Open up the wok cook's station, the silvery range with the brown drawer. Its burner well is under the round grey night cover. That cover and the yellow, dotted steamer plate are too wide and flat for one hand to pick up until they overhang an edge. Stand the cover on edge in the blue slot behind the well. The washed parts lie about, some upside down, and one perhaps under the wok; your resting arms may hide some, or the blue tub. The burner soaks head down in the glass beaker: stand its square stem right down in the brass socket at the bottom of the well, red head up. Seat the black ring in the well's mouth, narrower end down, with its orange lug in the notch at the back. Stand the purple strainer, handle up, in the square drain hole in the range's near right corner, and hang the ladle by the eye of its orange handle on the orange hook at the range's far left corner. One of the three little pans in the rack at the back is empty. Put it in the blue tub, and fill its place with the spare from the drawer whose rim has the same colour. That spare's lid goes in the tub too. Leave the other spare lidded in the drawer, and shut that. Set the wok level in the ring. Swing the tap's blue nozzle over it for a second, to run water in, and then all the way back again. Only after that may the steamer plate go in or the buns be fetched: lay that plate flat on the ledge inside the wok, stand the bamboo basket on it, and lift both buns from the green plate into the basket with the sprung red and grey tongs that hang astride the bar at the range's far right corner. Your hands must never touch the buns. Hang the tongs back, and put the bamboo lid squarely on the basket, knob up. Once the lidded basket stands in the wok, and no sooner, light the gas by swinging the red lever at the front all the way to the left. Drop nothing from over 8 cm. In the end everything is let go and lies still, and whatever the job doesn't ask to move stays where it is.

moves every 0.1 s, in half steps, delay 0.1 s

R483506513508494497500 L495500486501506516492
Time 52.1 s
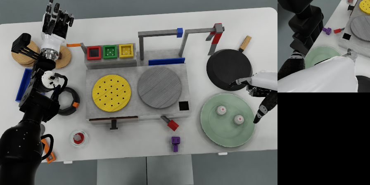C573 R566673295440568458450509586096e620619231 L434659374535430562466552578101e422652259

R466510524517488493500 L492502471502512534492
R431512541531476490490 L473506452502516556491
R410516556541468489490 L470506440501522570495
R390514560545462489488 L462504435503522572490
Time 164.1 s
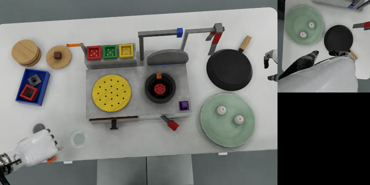C573 R582662313482598505480491598022e621615221 L423705261501600498582500557039e382602212

L480508493502492500500
L492504497
hold
hold
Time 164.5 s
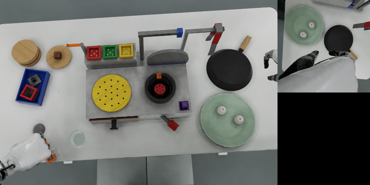C573 R582662313482598505480491598023e621615221 L420706260501600499580500560039e381603209

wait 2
L502508498
L502516498
L502528494
L502534494
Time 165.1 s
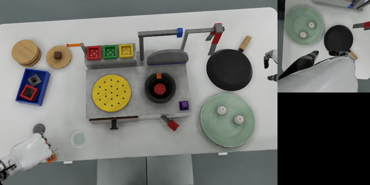C573 R582662313482598505480491598023e621615221 L420707261502600500580499561039e382603213

L503534490
L503528492
L502520494
L500512496
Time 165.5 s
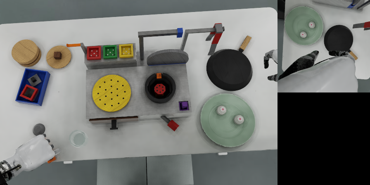C573 R582662313482598505480491598023e621615221 L421713260501600499580499560039e383604223

L500506498498500500460e496508494
L500502500500500500460e495506490
L498502498500500500479
L498500498500500500479
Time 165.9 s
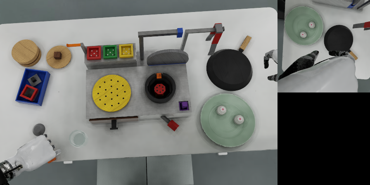C573 R582662313482598505480491598023e621615221 L421714260501600499580499560025e383605224

L498500498500500500479
L500488498
L500478500
L502460506
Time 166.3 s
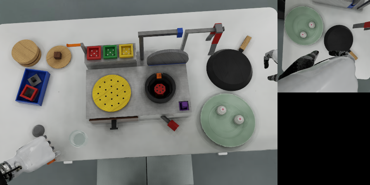C573 R582662313482598505480491598023e621615221 L421713259501600498580501560025e382604219

L501450508
L501456512
L501466514
L501482508
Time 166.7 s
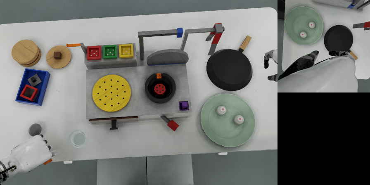C573 R582662313482598505480491598023e621615221 L421705259501600498580501560025e381604208

L502492506
L502496504
L502496504
L502496504
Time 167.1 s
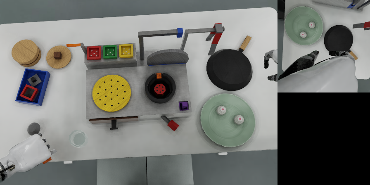C573 R582662313482598505480491598023e621615221 L421705259501600498580500560025e381604205

L502498504
hold
hold
hold
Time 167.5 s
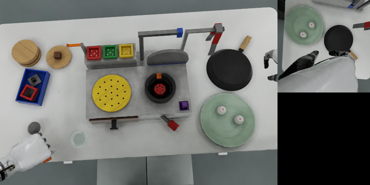C573 R582662313482598505480491598023e621615221 L421704260501600499580499560025e381604206

hold
L503492514496496498490
L506482528494494494490
L518462559489486485490
L526450580482478477490
L533440597480474467490
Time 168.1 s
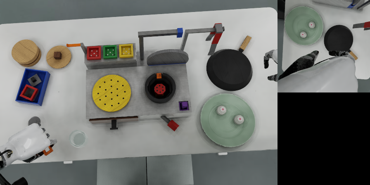C573 R582662313482598505480491598023e621615221 L424699268512599492573497568025e382603211

L537438601477468458490
L529444604475462454490
L523452604473458450490
L509466605474454448490
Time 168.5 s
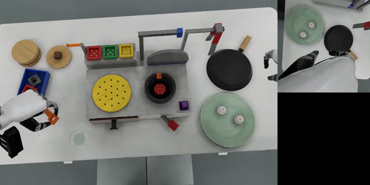C573 R582662313482598505480491598023e621615221 L431683293552584484544489589025e386602228

L499478604474454446490
L489494605474454446490e510564557
L486504607476454444490e510580551
L489514605476454438490
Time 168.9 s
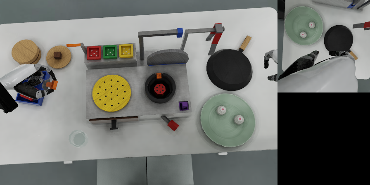C573 R582662313482598505480491598023e621615221 L430677317586552498506494600025e390612241

L495520606480458438490
L503522594486466439490
L506524583488468439490e542618531
L516526561491478459490e537592517
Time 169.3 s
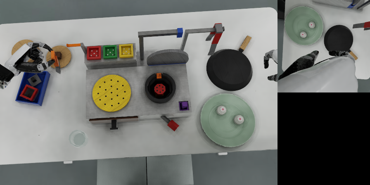C573 R582662313482598505480491598023e621615221 L429677339597509521478507597025e396629250

L521526542494488476490
L520512527499496488490
L519508515
L510502507
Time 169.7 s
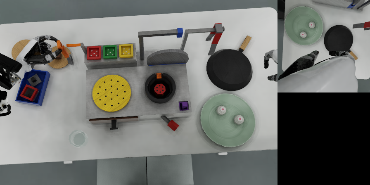C573 R582662313482598505480491598023e621615221 L432680345597499526474512596025e401639253

L504500500
hold
hold
hold
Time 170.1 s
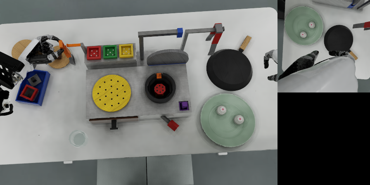C573 R582662313482598505480491598023e621615221 L433680345597499526475512596025e402640253

hold
L504498500
L510498501
L518498501
L522498502
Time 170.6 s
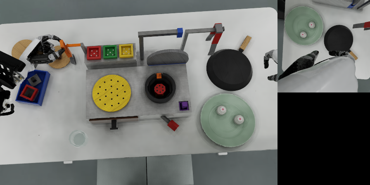C573 R582662313482598505480491598023e621615221 L435680345597499526474512596025e402639253

L526498500
L526500500
L520502501e498512494
L516504501e499518492
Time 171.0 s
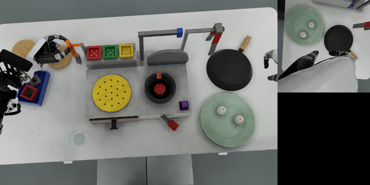C573 R582662313482598505480491598023e621615221 L439680346597499526474512596025e401638253

L508510499
L504512498
L502510498498502500520
L502506498500502500520
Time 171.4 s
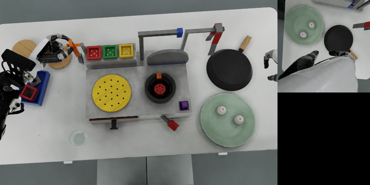C573 R582662313482598505480491598023e621615221 L440681346597499526475512596025e401640252

L502504498500500500516
L502506498
L500504498
L498504498
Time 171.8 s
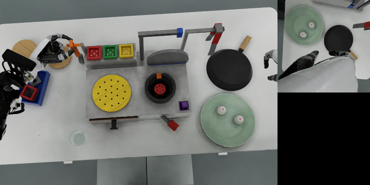C573 R582662313482598505480491598023e621615221 L441681346597499526475512596034e402641252

hold
hold
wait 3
R503520518503492492500 L494490496
R504538534507484484500 L489482491
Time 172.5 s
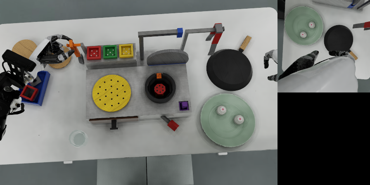C573 R583663315486599506478491597023e621617224 L441681345597499525475513596034e400640252

R496564558512472477506 L479468488502502504500
R497580574516462469506 L473462484501502508500
R492588582516458467508 L466462472504508530500
R492588584518458467508 L463464461506514551500
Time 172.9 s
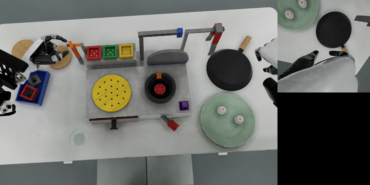C573 R585677326504599514457489589025e619625232 L437677342597505523477511597034e396634248

R492588586518460467509 L457458459510516565500e453418451
R494590586518460465507 L459460457511518571500e462420447
R492584582516460467507e448516581 L457458455511520571500
R491582578516462469506e438494590 L459460453511522575500
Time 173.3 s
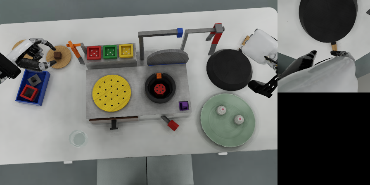C573 R587701343525592531427497568032e611634247 L429672330583555509491497600034e387617238

R493530578520474477505 L461458453513520573500
R486510559515484485500 L465458455513520571500
R490512523505492492500 L465462455511520569500
R491502507 L469462456511520569500
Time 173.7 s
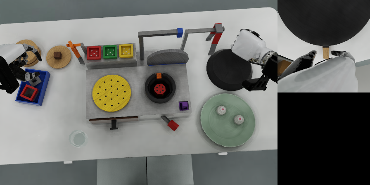C573 R586707353532585543419501558034e603634258 L421667320544590504511491599034e384606229

R496496504 L478470468508516551500
Re493480512 L487476481506510532500
Re493480512 L493488491503504514500
R495486510 L500492500
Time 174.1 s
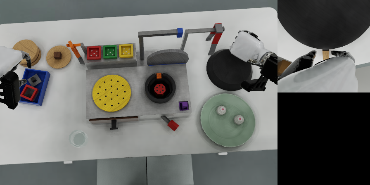C573 R586707353532585543418501558034e602633259 L417663314518598504521492597034e383603223

R498496504 L500494502
R502506496 L500496502
L500496502
L502496502
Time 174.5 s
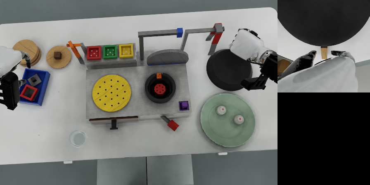C573 R586706354532585543418501558034e602632260 L417663314519598504521492597034e383602223

hold
hold
hold
hold
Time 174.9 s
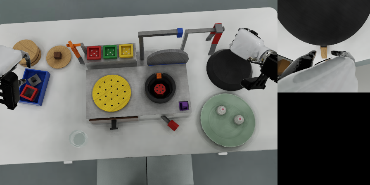C573 R586706354531585543418501558034e601632260 L417663314519598505521491597035e383602223

R502508502
R504514506
R507524509
R507532511
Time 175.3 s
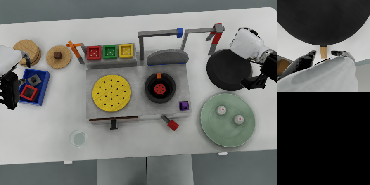C573 R587707355531584544418500558034e600633261 L417663315519598505521491597035e383602223

R505532508e468514522
R502528506e469510520
R497506514
R498508506
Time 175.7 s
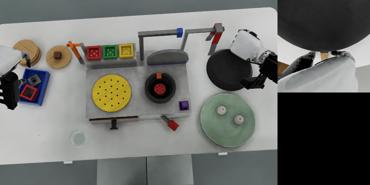C573 R588713357531584544418500558034e595637264 L417663315519598505521491597035e383602223

R502508498500500500463
R500504498500500500463
R502502498500500500488
R504502498500500500488
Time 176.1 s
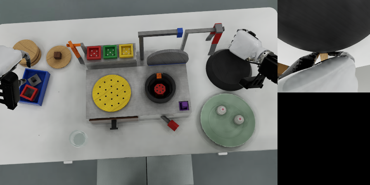C573 R588713357531584544418500558018e594637264 L417663315519598505521491597035e383602223

R504502498498500500488
R504490498
R500478500
R502460502
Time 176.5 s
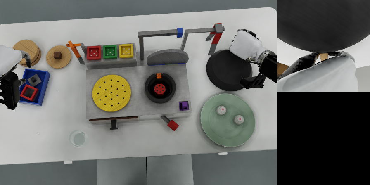C573 R588713357531585543418501558018e595636264 L417663315519598505521491597035e383602223

R504448502
R504456502e510458499
R506466504e504466502
R499474508
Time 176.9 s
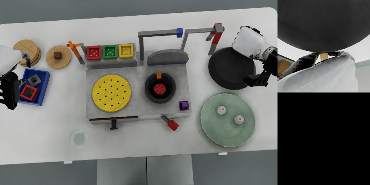C573 R588706356531585542418501558018e597630264 L417663315519598505521491597035e383602223

R500486506
R502496502
R500496502
hold
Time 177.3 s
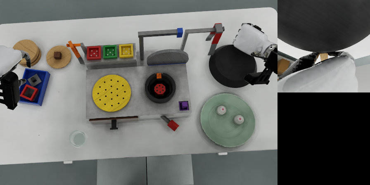C573 R588704357531585543418501558018e597628264 L417663315519598505521491597035e383602223

hold
hold
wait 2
R524480504502498494490 L508500501491492489500
R546462507503498488490 L518500501484486477500
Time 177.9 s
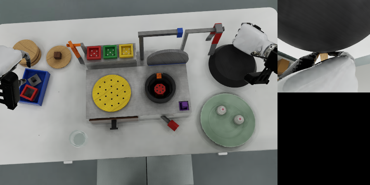C573 R589703357532584543418502557018e598627264 L418663314522598502518494598035e384602224

R569430515505496482490 L530498504475478460496
R577410517506494478490 L538500503464470447500
R569388523508492478490 L538502505460468445500
R550378524509488481490 L538504505462468445500
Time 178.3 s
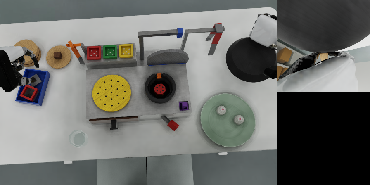C573 R603687360541578547416512553018e599621263 L426662315556582488500514599035e385603229

R512372527513484487490 L538506505462468447500
R482374529515482489490 L538508503460468447500
R442386530516480497490 L538508501460468445500
R418398526516476503490 L538508501458466443500
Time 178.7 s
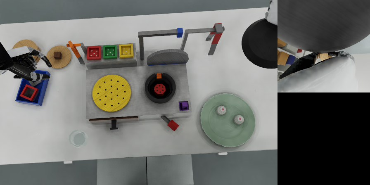C573 R600663365540570559411514543018e598612262 L435661315587547487490544589035e387606235

R396420519514474507490e478460504 L538510501458466445500
R385432516511474509490e475466508 L538512501460468447500
R369440509511472513490 L536512499460468445500
R368456501509472515490 L538512497460468445500
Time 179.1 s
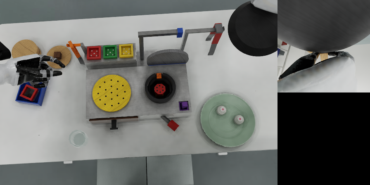C573 R579649368523567571404504527018e595606263 L444660316600504503495571570035e387610237

R368472491505474516490 L540514497458468445500
R365476487505474518490 L542512497456468443500
R365486479503474518490 L542512495458468443500
R366494473501474520490 L542510495460468445500
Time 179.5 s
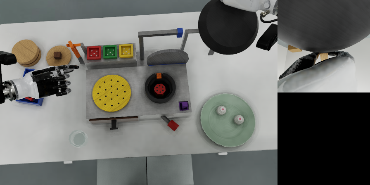C573 R553644365502566575401491510018e592605264 L453660317589467531515587547035e387615238

R368502463496476522490 L542510495460470445500
R371508457494476522490 L544510495460470443500
R371516449492478522490e493528514 L544510495460470445500
R370520443490478523490e493536516 L544510495460470445500
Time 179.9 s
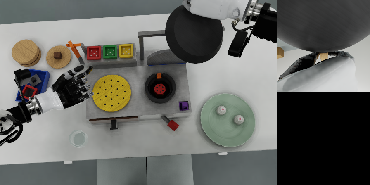C573 R526643357478565573403475493018e589606267 L462660317560449561543585529035e387620239

R382534436484480523490 L534508494471480462500
R384532434484480523490 L525510492482488477500
R385526428482480525490 L508506499491494489500
R387528422480480525490e485550515 L504506496
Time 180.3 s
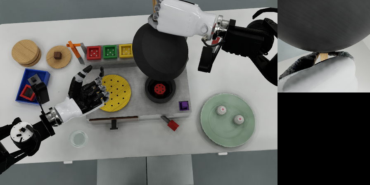C573 R503648344458567561411458484018e587613269 L467660317542448574557579522035e388624240

R392528416478482525490e487556513
R400540413474484524490
R402530409474484524490
R406522409474486524490
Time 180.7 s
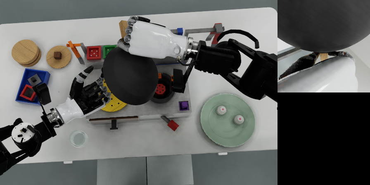C573 R483652328440566545422440483018e584622272 L467660317542448574557579522035e388625241

R431516431479490519490e484552505
R453512451485492511490e490548501
R480514475492496505490
R491508487
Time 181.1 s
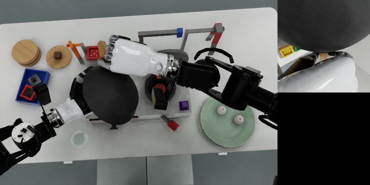C573 R473655318432564535428432486018e581629273 L467661317542449575557579522035e388625240

R496500496
R496498498
R496498498
R496498498
hold
